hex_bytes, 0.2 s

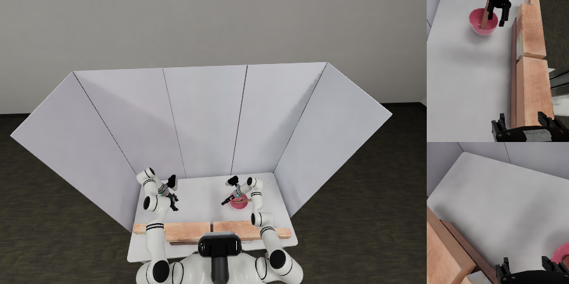R 98 1232 520, -45 89 3, 69 33 64, 64. L -235 1132 456, 36 92 -13, 13 -18 -97, 64. Camera 1421, 0 75 66, 100 -1 0

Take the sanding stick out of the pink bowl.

8F39797216F08966C1000800800800800800800000
